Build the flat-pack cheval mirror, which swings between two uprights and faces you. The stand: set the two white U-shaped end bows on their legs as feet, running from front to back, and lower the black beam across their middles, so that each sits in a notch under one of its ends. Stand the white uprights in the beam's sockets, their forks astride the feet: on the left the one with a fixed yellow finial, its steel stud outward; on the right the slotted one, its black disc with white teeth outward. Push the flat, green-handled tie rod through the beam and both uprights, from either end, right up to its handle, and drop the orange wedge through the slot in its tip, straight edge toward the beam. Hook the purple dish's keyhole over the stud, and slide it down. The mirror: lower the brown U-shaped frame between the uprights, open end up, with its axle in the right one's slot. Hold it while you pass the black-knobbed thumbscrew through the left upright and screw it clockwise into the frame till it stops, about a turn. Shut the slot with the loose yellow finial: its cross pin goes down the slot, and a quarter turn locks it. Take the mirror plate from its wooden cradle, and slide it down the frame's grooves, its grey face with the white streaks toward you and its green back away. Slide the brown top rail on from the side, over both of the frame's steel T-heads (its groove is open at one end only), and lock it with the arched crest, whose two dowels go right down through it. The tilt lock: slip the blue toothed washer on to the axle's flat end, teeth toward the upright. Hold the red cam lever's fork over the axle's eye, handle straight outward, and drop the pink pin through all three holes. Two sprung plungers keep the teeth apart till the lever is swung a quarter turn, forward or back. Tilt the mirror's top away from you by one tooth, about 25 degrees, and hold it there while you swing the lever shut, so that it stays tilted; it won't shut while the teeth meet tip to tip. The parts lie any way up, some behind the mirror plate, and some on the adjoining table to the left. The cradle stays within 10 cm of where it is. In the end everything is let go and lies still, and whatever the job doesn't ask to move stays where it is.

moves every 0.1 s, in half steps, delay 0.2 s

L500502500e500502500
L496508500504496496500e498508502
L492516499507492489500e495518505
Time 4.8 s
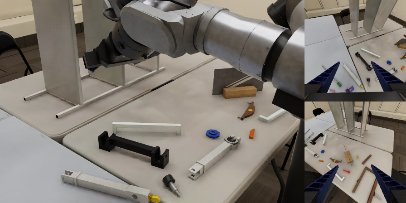C527 R647569593420557516519499598104e711507519 L480569437464557574589498545103e557535348

L488524499510488483500e491528507
L486534502512486479500e487534510
L487544508515484474500e486542514
L488554516516484468500e480548518
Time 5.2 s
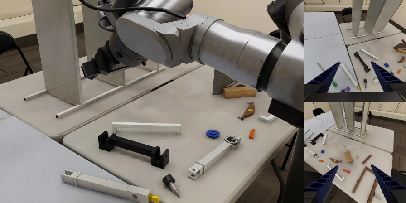C527 R647569593420557516519499598104e711507519 L478573437465556575586487550103e555539349

L491564523516484464500e475554523
L496572535515484460500e471558530
L504580550517486454500e468560538
L512584565514488452500e463560547
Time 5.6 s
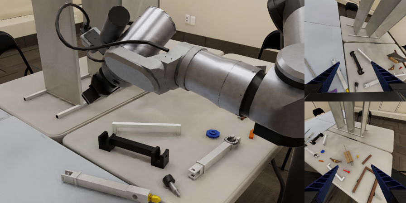C527 R647569593420557516519499598104e711507519 L476585440469556577572461557103e551549353

L521590578510490448500e460558553
L535590593508494447500e455554562
L546590603502496447500e454550570
L559588610496500448500e453546578
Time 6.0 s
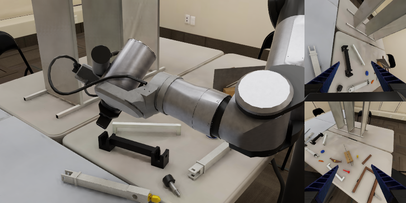C527 R647569593420557516519499598104e711507519 L480604455484558580547433558103e543561363

L570582613490504453500e450538586
L577578610485506455500e450528592
L583572605479510460500e451518598
L582568595472512467500e454508602
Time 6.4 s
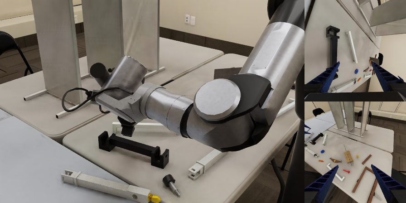C527 R647569593420557516519499598104e711507519 L493622477506564577518424562103e533570380

L578560581467510474500e458498604
L568554564464510482500e464490601
L554550548461508491500e468480600
L536544536460506499500e471472596
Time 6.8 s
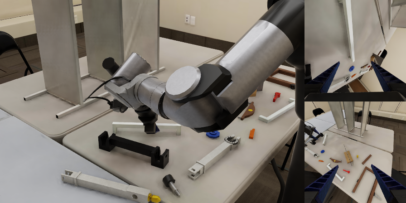C527 R647569593420557516519499598104e711507519 L510636495527575561505436577103e524571400

L519536522461506507500e477466593
L497528512459502513500e482462589
L479520507462498519500e488460582
L464508504466498522500e493458573
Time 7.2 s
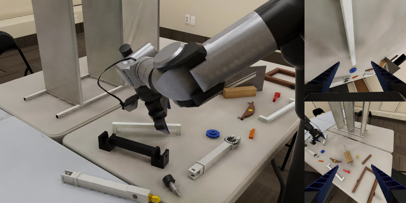C527 R647569593420557516519499598104e711507519 L516645501529589535507462592103e519566420

L453500497471496524500e496458565
L445492498475494527500e498460555
L445486496479494527500e501464546
L450482500484494522500e502468538
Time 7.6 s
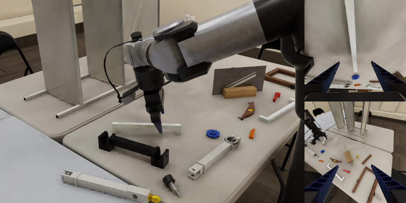C527 R647569593420557516519499598104e711507519 L509647502513598513508486599103e517558434

L456482499488494520500e504474532
L466484500490496515500e503482522
L480490500495500509500e504490516
L492496501e500496504
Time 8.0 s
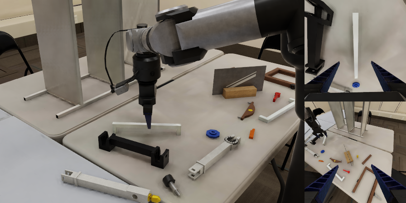C527 R647569593420557516519499598104e711507519 L499644501498600502504498600103e517552441

L496498498
hold
hold
hold
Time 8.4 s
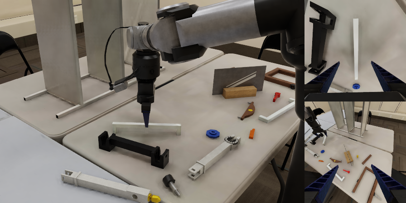C527 R647569593420557516519499598104e711507519 L498643501495600501504499600103e518551443

hold
L498508502500500500467
L496516504500500500467
L498522502500500500460
L498524500498500500463
L500524498498500498472
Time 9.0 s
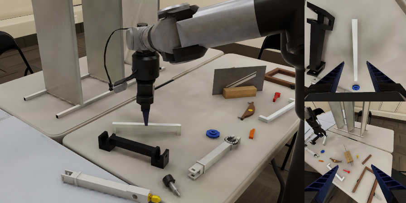C527 R647569593420557516519499598104e711507519 L497644502495600501505499600067e519552444

L500522498500498498489
L500520498
L502516500
L502514500
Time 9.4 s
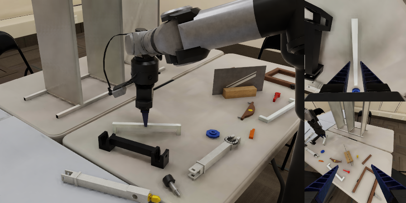C527 R647569593420557516519499598104e711507519 L497649502495600501504500600034e521554446

L502514498
L504512498
L504512498
L502512500
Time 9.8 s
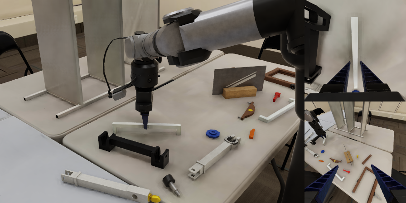C527 R647569593420557516519499598104e711507519 L496651502496600501504499600034e522555448

L502508500500500500466
L502504498500500500466
L502504498500500500481
L502504498498500500487
